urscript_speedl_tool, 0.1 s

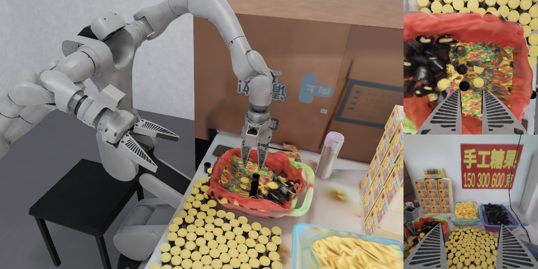R -95 518 679, 87 38 -31, -34 1 -94, 119. L 188 786 948, 0 100 0, -94 0 34, 45. Camera 896, 0 56 83, 100 0 0

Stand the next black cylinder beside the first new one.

speedl(in_tool([0.000, 0.000, 0.000, 0.00, 0.00, 0.00]), a=5) # right
rq_move(3) # right
speedl(in_tool([-0.002, -0.021, 0.011, 0.00, 0.00, 0.00]), a=5) # left
rq_move(155) # left
